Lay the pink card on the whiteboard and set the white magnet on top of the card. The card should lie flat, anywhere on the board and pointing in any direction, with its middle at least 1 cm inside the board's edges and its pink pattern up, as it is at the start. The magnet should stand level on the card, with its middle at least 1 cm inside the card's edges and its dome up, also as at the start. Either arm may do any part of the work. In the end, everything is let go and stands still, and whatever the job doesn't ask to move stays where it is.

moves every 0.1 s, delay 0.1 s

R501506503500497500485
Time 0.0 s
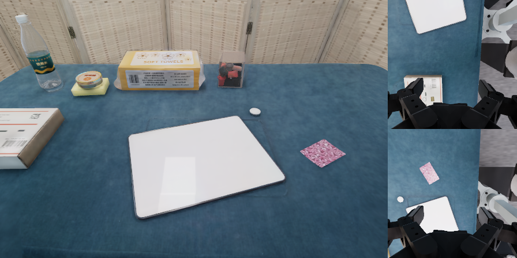C540 R562511304499600500497500400085e559425186 L438512308502600496498496400085e433425193

R503513507500494500485
R506524512500494500488
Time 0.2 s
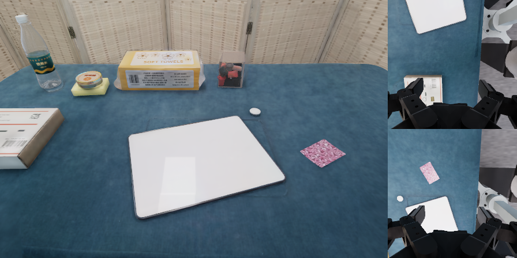C540 R563512304499600500500500400077e559425187 L438512308502600496498496400085e433425193

R507529515500494500500
R507530516500493500500
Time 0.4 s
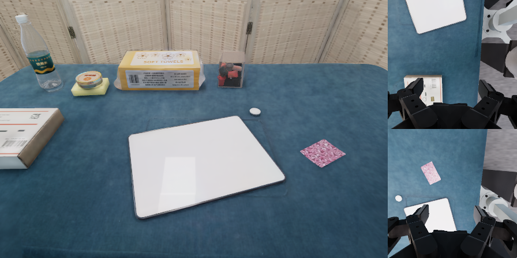C540 R564519307499600499505499400070e560423192 L438512308502600496498496400085e433425193

R506529515500493500500
R507529515500494500500
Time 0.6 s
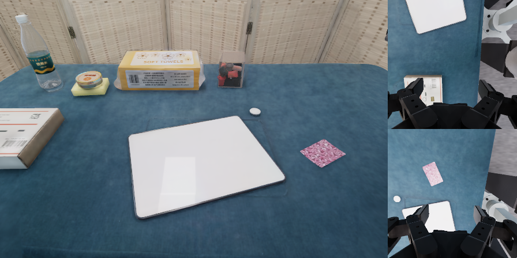C540 R565523310499600499509499400070e560421197 L438512308502600496498496400085e433425193

R507530515501494500500
R506530515501493500500
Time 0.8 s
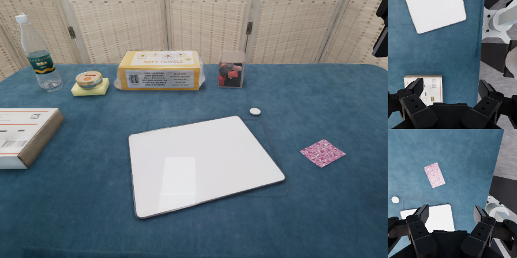C540 R566529313499600499513499401070e561420203 L438512308502600496498496400085e433425193

R506530514500493500500
R506530514500494499500
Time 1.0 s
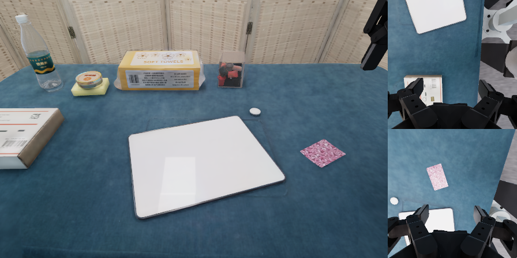C540 R568535315499600500519500402070e562418209 L438512308502600496498496400085e433425193

R506530515500494499500
R506530514500493500500
